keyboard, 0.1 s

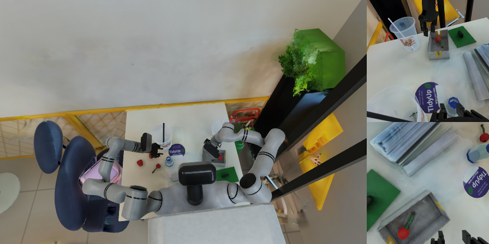R 131 1128 501, -18 97 18, -76 -25 60, 39. L -166 1095 459, 60 78 18, 1 22 -98, 26. Camera 1277, -2 85 52, 100 2 0

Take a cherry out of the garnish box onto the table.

R> d20 f14 s6 k1 e6 L> d7 r4 k1 q2 l2 x1
